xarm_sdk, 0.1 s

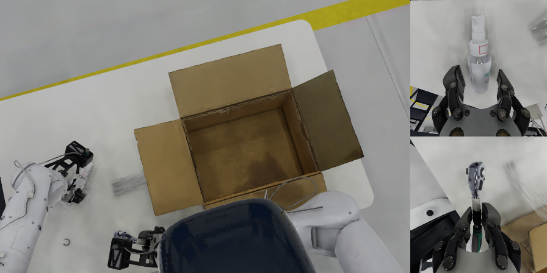R 272 160 121, 31 39 -86, 90 -43 13, 18. L 475 330 21, 7 -8 -99, -78 -63 0, 71. Camera 233 21 1309, 21 -6 -98, -29 -96 0
right.set_servo_cartesian([272.4, 160.0, 121.4, 171.4, -29.1, 68.8])
right.set_gripper_position(140)
left.set_servo_cartesian([475.1, 329.9, 20.5, 180.0, -6.1, -51.0])
left.set_gripper_position(557)

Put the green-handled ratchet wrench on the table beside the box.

right.set_servo_cartesian([277.4, 155.3, 66.6, 171.6, -28.7, 68.5])
right.set_gripper_position(0)
left.set_servo_cartesian([475.2, 329.9, 20.5, 179.9, -6.1, -51.1])
left.set_gripper_position(560)
